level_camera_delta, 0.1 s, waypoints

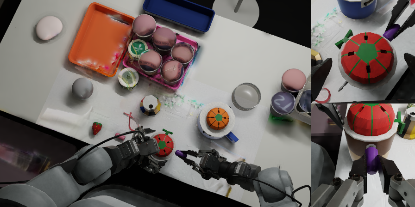R 83 1227 85, -78 53 33, 39 0 92, 17. L 15 1205 110, 57 79 23, 38 0 -93, 95. Camera 1317, 0 98 20, 100 0 0

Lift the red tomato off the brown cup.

R500500500500501500483 L502502500500500500449
